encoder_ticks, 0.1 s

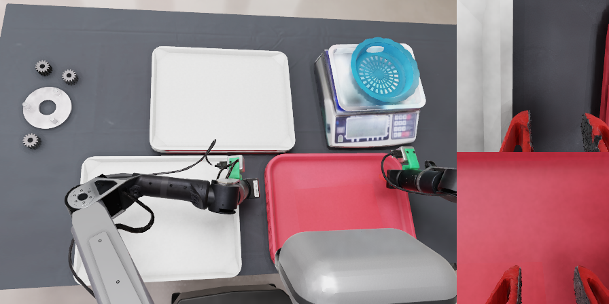R joints 19 99 -47 -33 -63 63, 341 -391 110, 31 7 -95, -2 -100 -7, 24. L joints -14 151 -49 47 76 -104, 337 33 84, 24 -38 -89, -3 -92 38, 24. Camera 183 206 1010, 27 -14 -95, -7 -99 13
2263,3179,1513,1671,1331,2760,24,1890,3767,1491,2586,2915,870,24

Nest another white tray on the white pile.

2283,3209,1504,1684,1311,2774,25,1875,3750,1475,2565,2902,889,25
